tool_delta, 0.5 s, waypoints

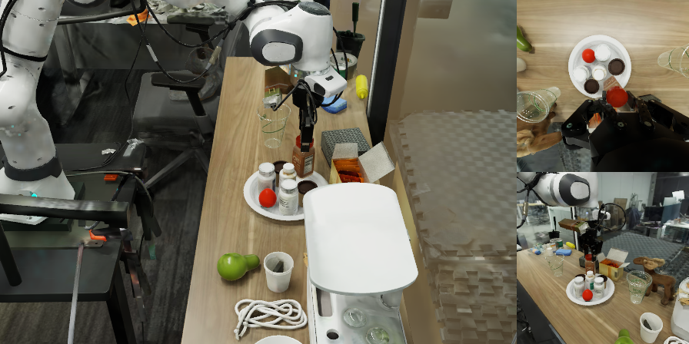R 114 830 1185, -1 100 0, 3 0 100, 44. Camera 973, 0 61 79, 100 0 0

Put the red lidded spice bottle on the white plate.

R499493539500498500486
